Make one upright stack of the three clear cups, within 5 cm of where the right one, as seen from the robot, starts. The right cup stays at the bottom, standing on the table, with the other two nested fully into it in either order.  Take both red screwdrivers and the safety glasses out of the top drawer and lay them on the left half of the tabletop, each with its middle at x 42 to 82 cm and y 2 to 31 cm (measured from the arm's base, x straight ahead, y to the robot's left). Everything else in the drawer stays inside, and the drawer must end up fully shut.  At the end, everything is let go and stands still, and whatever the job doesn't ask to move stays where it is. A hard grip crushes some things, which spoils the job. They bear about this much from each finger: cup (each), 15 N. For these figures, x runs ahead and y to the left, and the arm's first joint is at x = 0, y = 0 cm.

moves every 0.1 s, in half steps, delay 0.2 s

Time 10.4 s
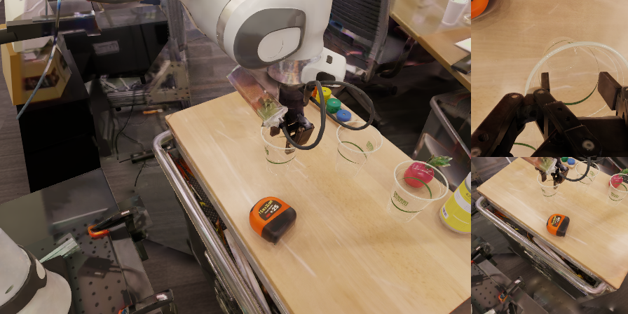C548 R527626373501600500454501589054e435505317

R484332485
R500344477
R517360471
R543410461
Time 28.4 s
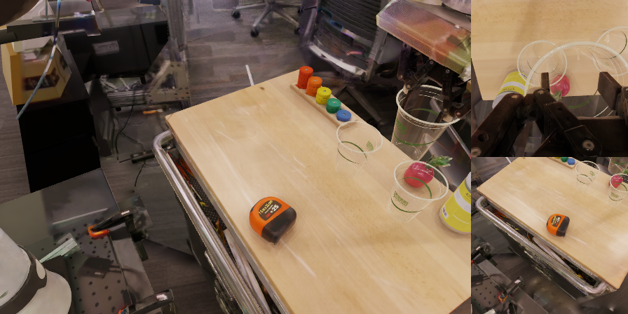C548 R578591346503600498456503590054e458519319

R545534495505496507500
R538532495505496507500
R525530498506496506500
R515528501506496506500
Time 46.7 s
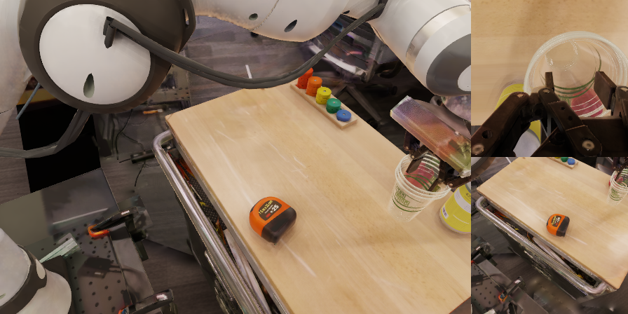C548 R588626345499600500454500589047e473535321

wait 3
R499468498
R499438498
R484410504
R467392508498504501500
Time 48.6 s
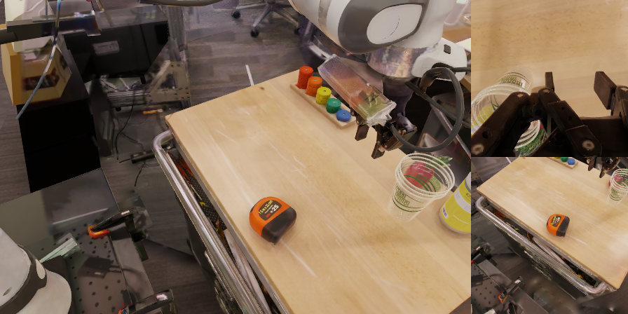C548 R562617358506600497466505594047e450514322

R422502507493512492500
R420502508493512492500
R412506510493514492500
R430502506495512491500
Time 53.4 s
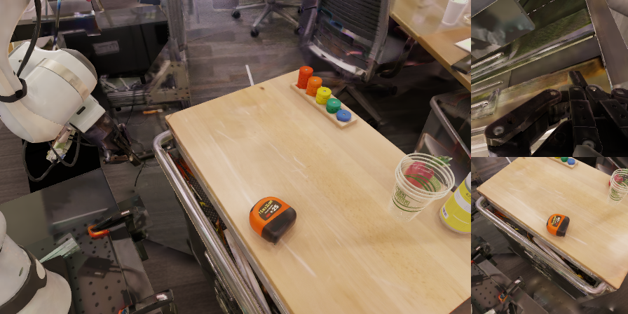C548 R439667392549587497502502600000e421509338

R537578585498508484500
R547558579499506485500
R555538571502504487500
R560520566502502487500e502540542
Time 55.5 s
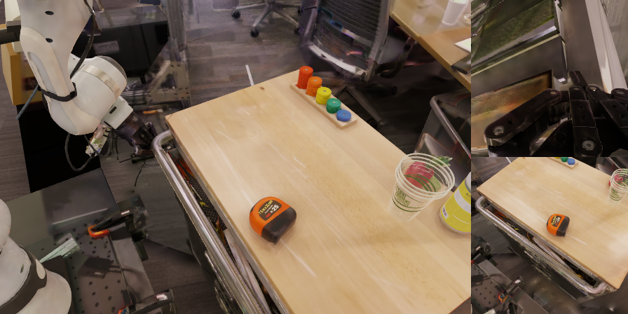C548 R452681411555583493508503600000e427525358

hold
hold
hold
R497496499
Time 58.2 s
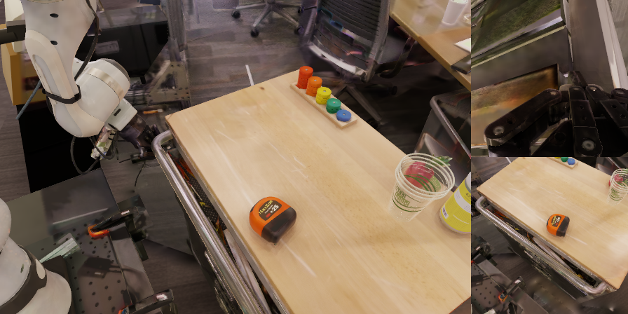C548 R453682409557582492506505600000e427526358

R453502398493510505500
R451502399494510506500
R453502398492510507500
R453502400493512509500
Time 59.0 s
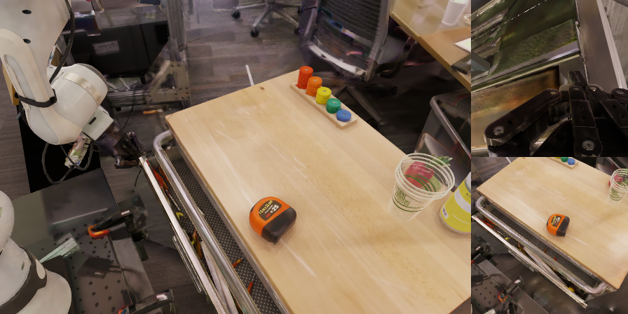C548 R438682400554584494505504600000e421522356

R480502414493512505500e479482484
R485502418492512503500
R488502419492512503500
R493502422492512503500
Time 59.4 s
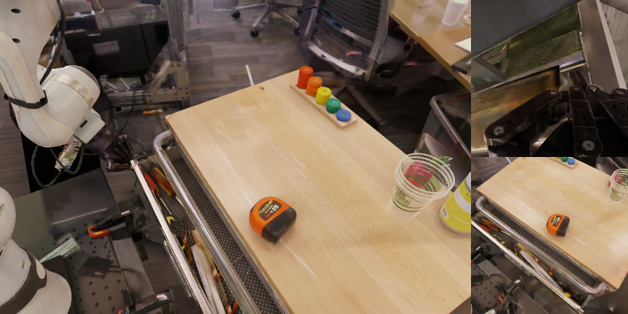C548 R434682398552585494505504600000e419521355

R496502423492512503500
R496502423492512503500
R496502423492512503500
R496502423492512503500
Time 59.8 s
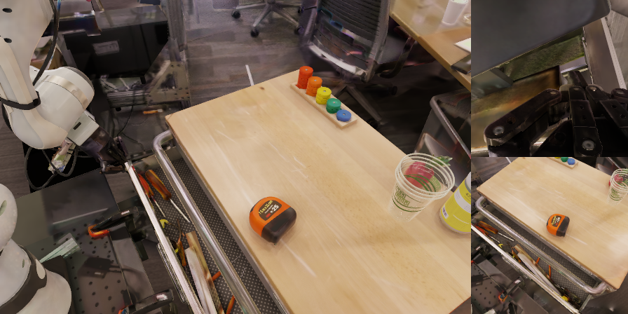C548 R431682396551586494505504600000e417520355

R496504423491512503500e485486486
R496504423491510503500e485488488
R496504423491510503500
R496504423491510503500
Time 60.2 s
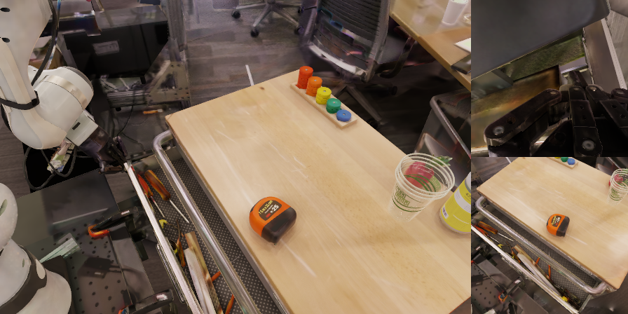C548 R431681396551586494506504600000e417520355

R496506423491510503500
R496506423491510503500
R496506423491510503500
R496506423491510503500
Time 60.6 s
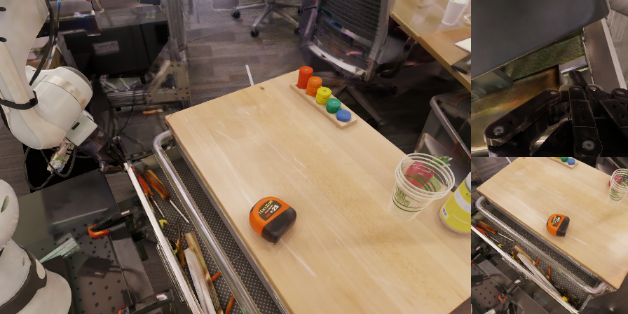C548 R431681396552585494505504600000e416520355

R489502446493506509500
R483496470496504512500
R476490494498500518500
R472484516502494523500
R486454514506488530500
R503424508511484536500
R524398489512478540500
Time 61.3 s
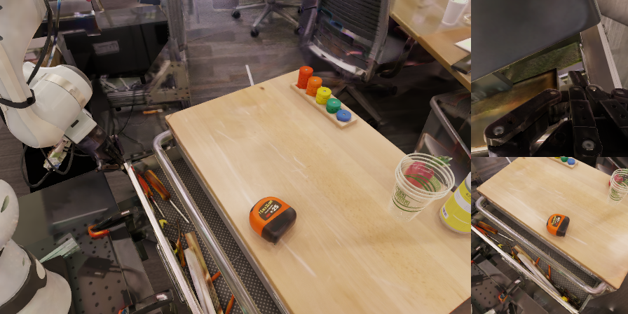C548 R428680398546589496502503600000e417517351

R537380474513476542500
R548388455507474538500
R551404446503474531500
R547424443499474526500
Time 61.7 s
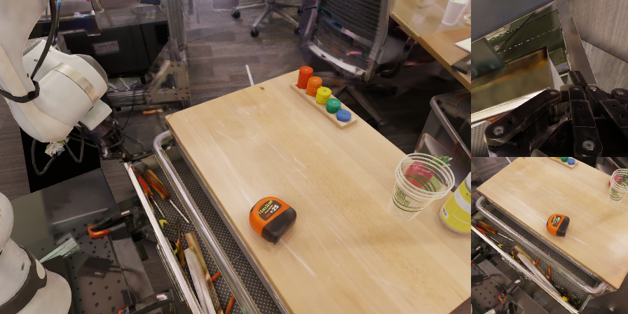C548 R432667398527596504490499599000e420509338

R544440446497474522500
R539450450496474518500
R541456454495474517500
R550456450493472517540
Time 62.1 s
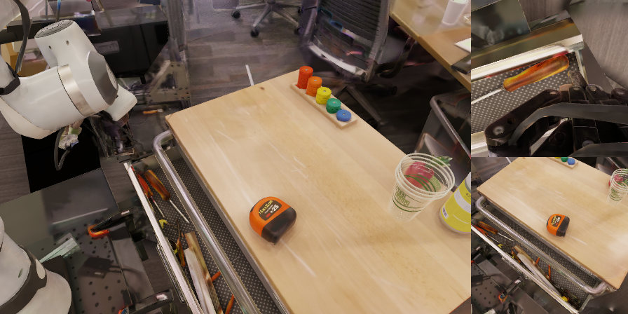C548 R440658390514599502478501598000e419502323

R560456442492472518540
R559458445491474516540
R564464443492476518540
R565470438492478520531
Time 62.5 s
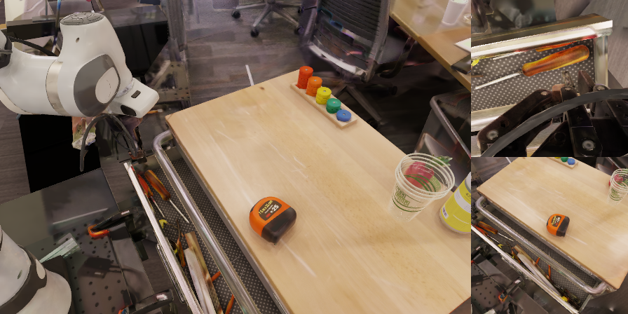C548 R448653382504600499465503594022e416500315

R563474444492482520522
R563482450494486519512
R559488458495490517500
R553494464497494516500
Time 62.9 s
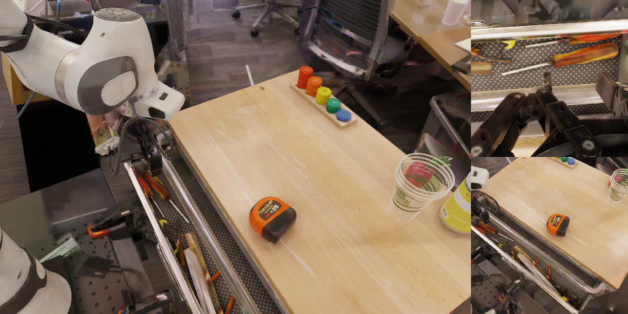C548 R456650372495600494455503589054e415499310

R547496470498496513500
R537498480498498511500
R533500486499500509500
R530504489498500507500
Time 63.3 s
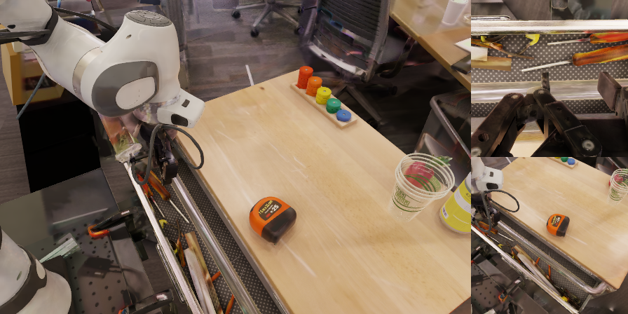C548 R461649366489599492452502588054e417499308

R531506491498500507500
R531506491498500507500
R531506491498502507500
R531506491498502507500
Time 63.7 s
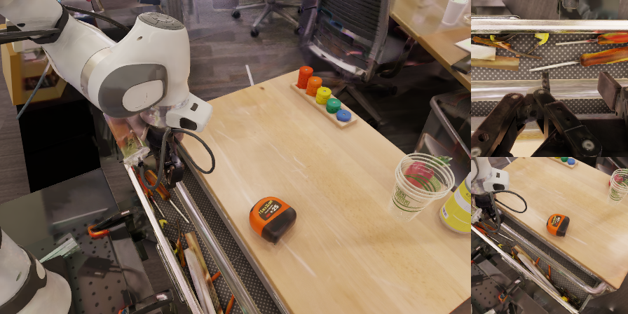C548 R463649364487599491451501587054e418499308

R530506494498502507500
R525504498
R522504501
R518504504
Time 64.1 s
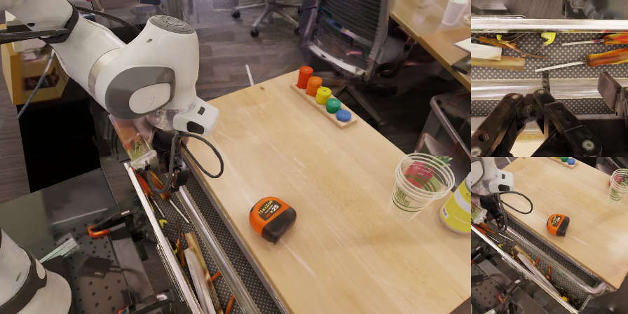C548 R465649362484598490450501587054e419499309

R518504504
R517502505
R516502503
R511502502
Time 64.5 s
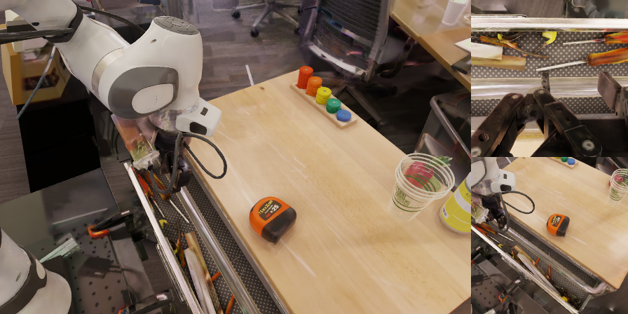C548 R466649362484598490451500587054e420500310

R506502500
hold
hold
hold
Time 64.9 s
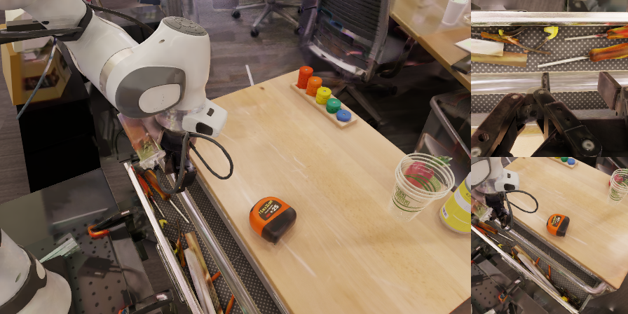C548 R468650363483598490451500587054e421500311

hold
hold
hold
hold
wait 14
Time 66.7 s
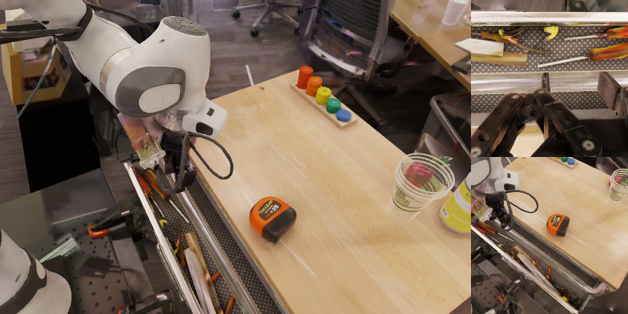C548 R468650363483598490451500587054e421500311

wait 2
R489522487501500496500
R478544470504500492500
R470564458505500490500
R465578451506500487500
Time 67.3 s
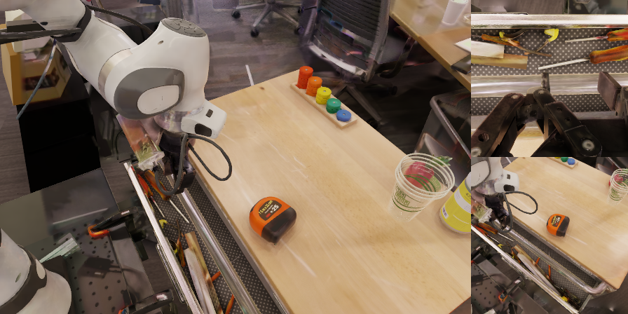C548 R466651361483598490451500587054e421500311

R476564462505498490500
R482566474505498492500
R491568486504500492500
R498556494502500495500
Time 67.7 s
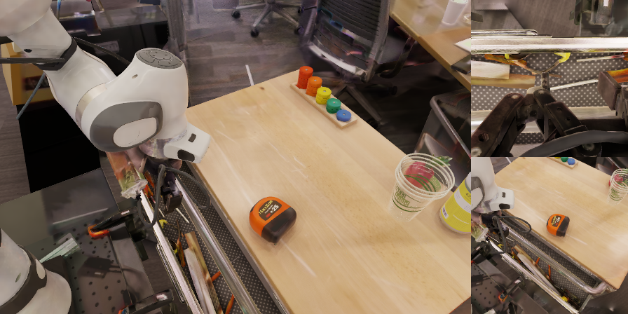C548 R461660354488599493451500587054e422500313

R499560498
R501558502501498496500
R503554503
R505552502
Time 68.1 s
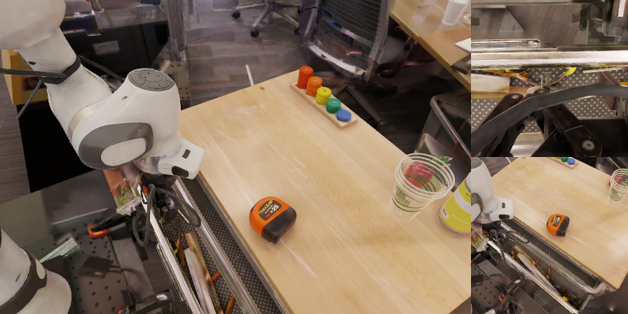C548 R459666353489599495452499588054e425502318

R509548501
R506546498
R506538498
R504538499
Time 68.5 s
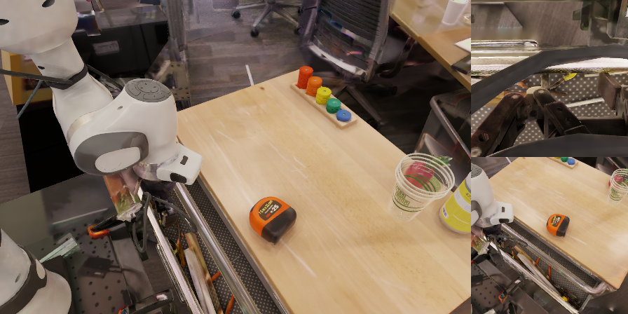C548 R459671353490599495451499587054e428505324

R504536499
R504538501
R504538501
R504532501
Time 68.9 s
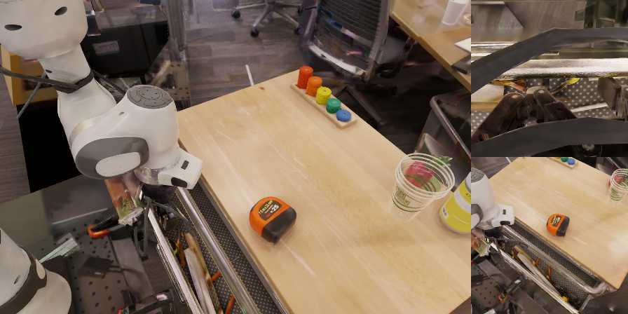C548 R459673353490599495451500587054e431506327

R504526501
R505522502499500498460
R505518502499500498460
R505518502499500498460
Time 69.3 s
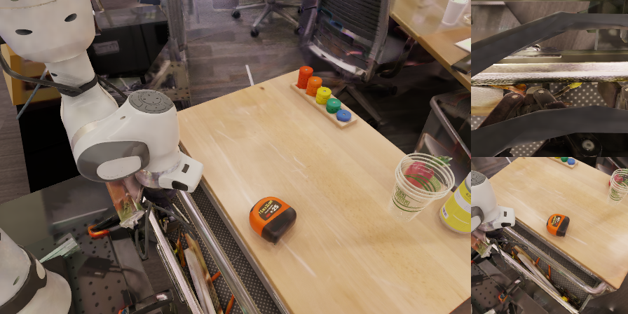C548 R459675352490599494451500587050e433508329

R505516502499500498460
R505514502500500500470
R502514499498500501478
R501514497498500501479
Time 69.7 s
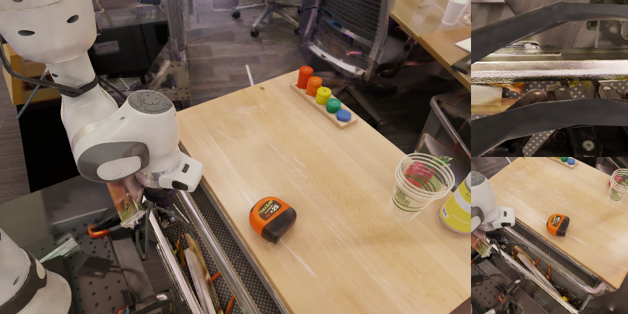C548 R459676353491599495451500587021e433508329

R501514497498500501479
R501514497498500501479
R501514497
R501514497
R501514497
R501514497
R501514497
R501514497
R501514497
R501514497
R501514497
R501514497
R501514497
R501514497
R504502501
R506490504
R512478510501500504490
R519466519503500508490
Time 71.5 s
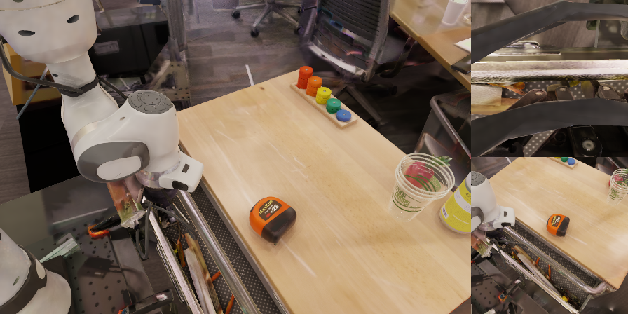C548 R459676353491599495451500587021e433508329

R520452520502500512490
R518440519504500516490
R508432510502500516490
R498426501500500517490
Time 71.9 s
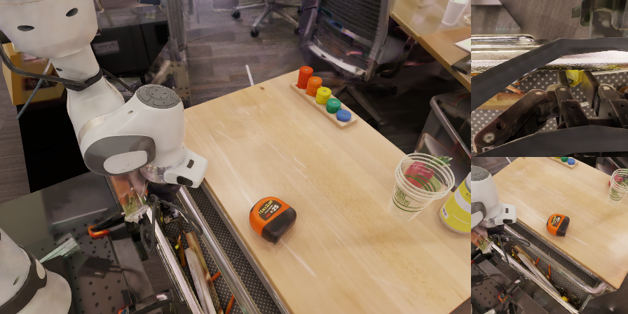C548 R461672356486599496452497588021e431506326

R487422494499500515490
R481418490498500511490
R488404491498500505490
R496394495
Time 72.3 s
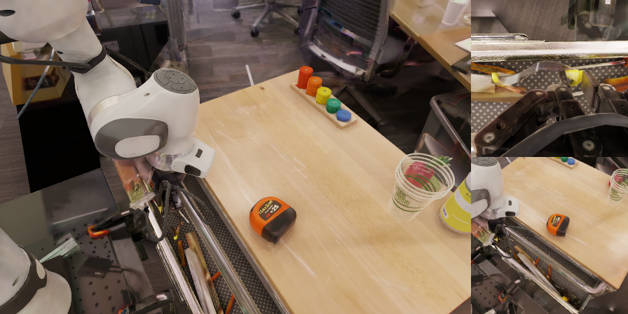C548 R460664357478597496452493587021e426503318

R520382503495502493490
R540372511495502485490
R562388518494502483490
R574408522495504485490
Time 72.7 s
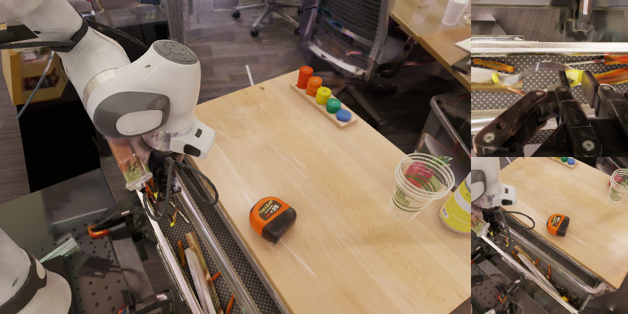C548 R461650359479598495450494586021e418499308

R580430522495504487490
R587458522495504491490
R592476524494504494490
R599490526494504496490
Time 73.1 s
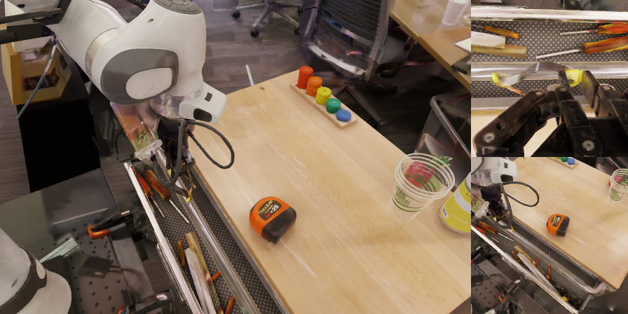C548 R472638364487599496449497586021e413499304

R576500517493504498490
R579504518493502498490
R584504521493500498490
R592500524493500498490
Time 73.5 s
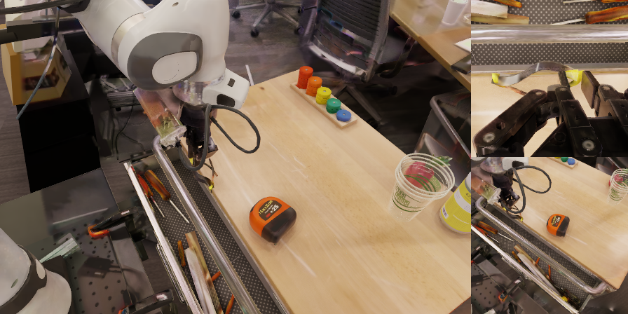C548 R482637368489599497451497587021e418499308

R576500517493500498490
R571508513494498500490
R561514510494498500490
R557516509
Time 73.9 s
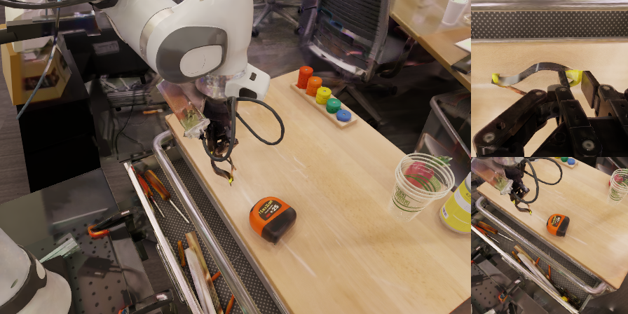C548 R492637373490599497452498588021e424501313

R544512505
R532516501
R525520498
R519520495
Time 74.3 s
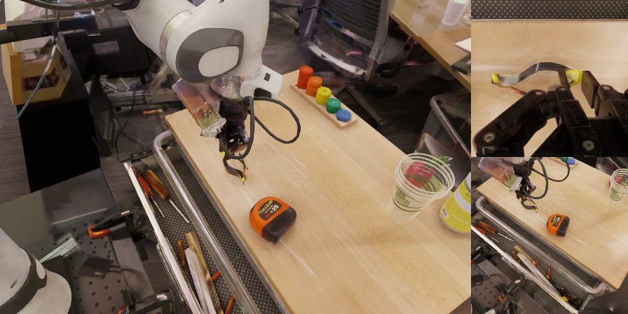C548 R497639375490599496451499587021e429503317

R519520495
R520514497
R520514497
R518514498
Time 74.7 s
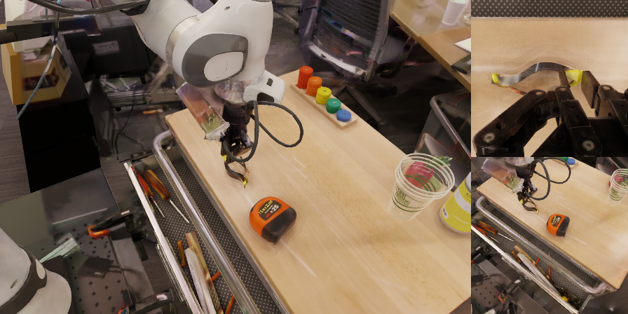C548 R498643374489599495451499587021e431504319

R518516498
R518514498
R516508498
R516504498
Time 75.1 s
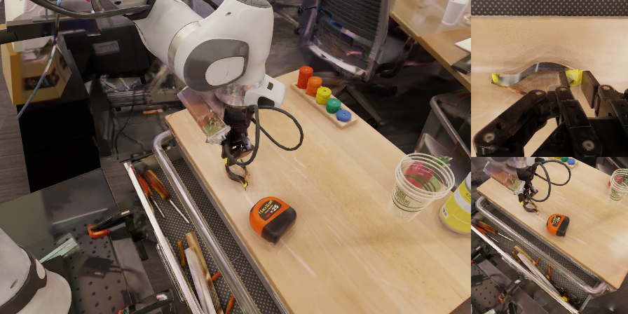C548 R498645374489599494451500587021e432505320

R516502498
R516502498
R516502498
R515502499
R510502498
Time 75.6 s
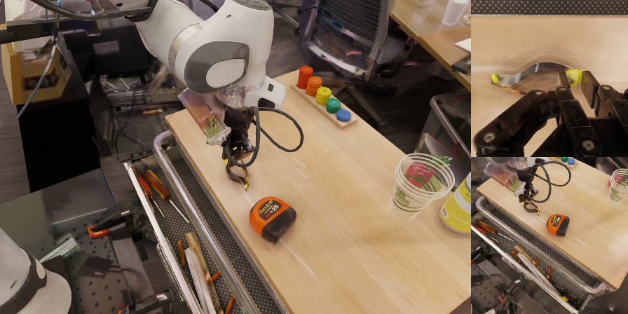C548 R499645374490599494451500587021e433505321

R506502500
hold
hold
hold
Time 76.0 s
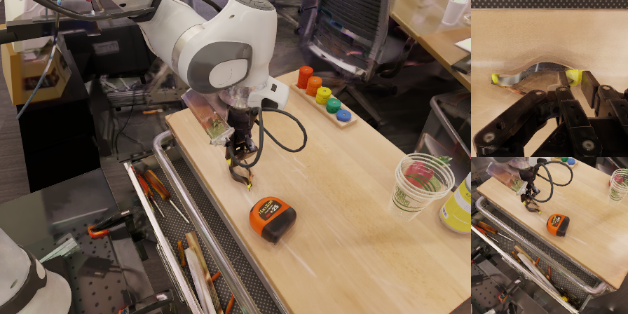C548 R500645374490599495451500587021e433505321

hold
R499502498499500498518
R499502498499500498518
R499502498499500498518
R497500499500500500510
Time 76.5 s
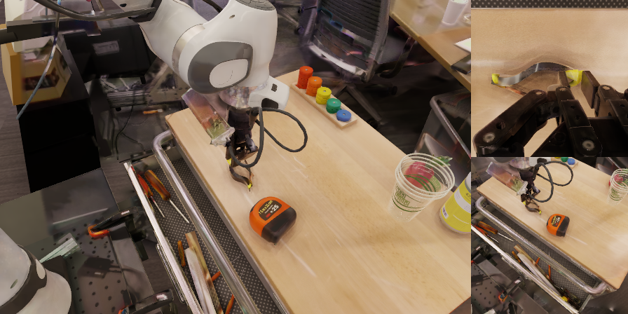C548 R500645374490599494451500587028e433505321

R496496501
R496492501
R496492501
R496492501
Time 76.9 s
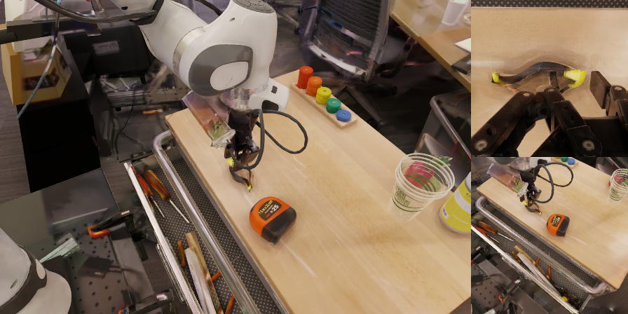C548 R500646374490599494451500587039e434505322

R498492501
R498492501
R497492499
R497494499
R499464496
R501436496
R488414491
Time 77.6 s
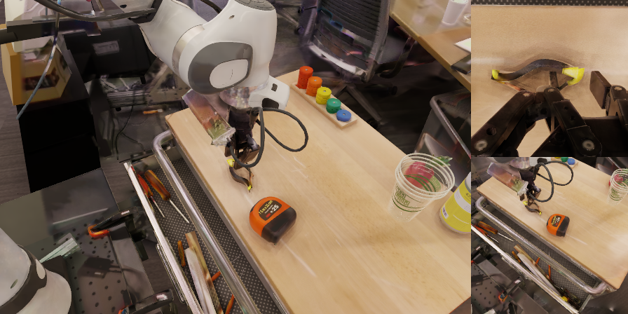C548 R501645375491599495451500587039e432505320

R477404489
R451438477
R428478466497500503500
R410514456495500504500
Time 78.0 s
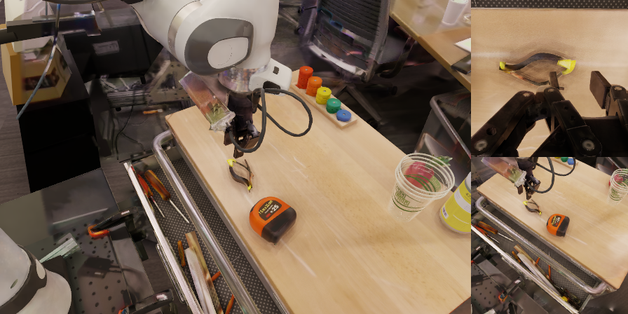C548 R500633375491600496451499587039e427502315

R424524459495502504500
R424526461494502502461
R425526463497502499461
R418528461497500499465
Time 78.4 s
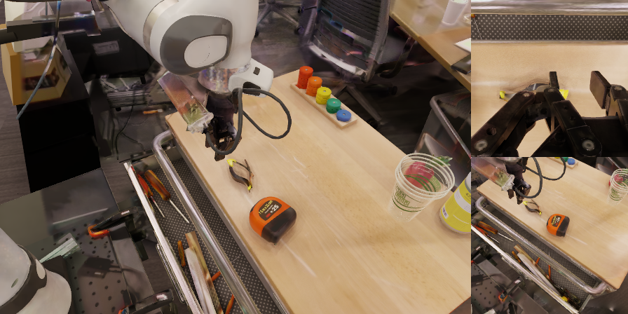C548 R488634369488599494450499587035e421500310

R433522467499500498475
R433528469500500494485
R433536469501500491495
R426546465502500489500
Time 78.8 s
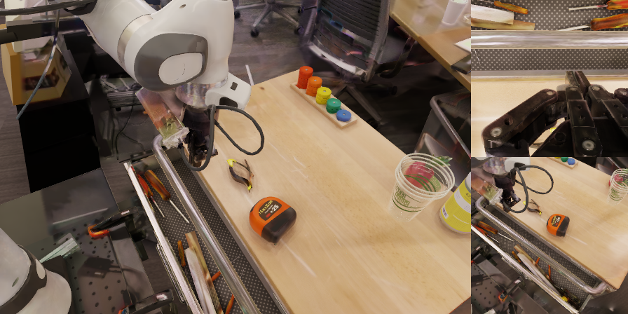C548 R478638365487599493450499587000e418499307

R439538471501500491500
R444546473504502488500
R450554478508502487500
R450564478509500484500
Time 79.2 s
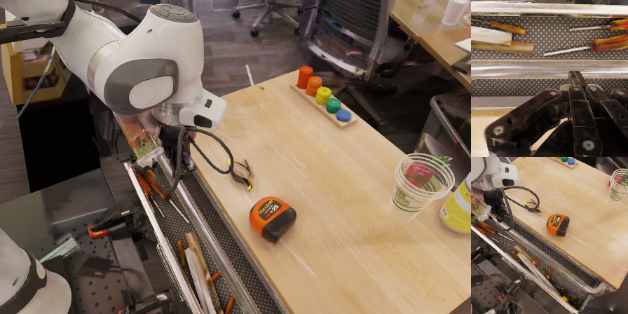C548 R469645361490599494450500586000e415499304

R459552481507500489500
R469552486503500490500
R482552492502502493500
R488554496502502493500
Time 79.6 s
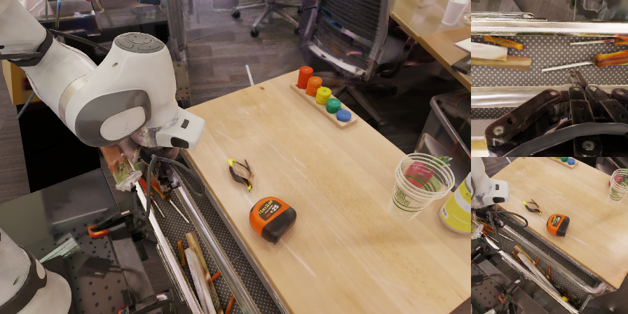C548 R463653357496600499450499586000e415499305

R490554497
R491544499
R496538501
R499534504499500498500
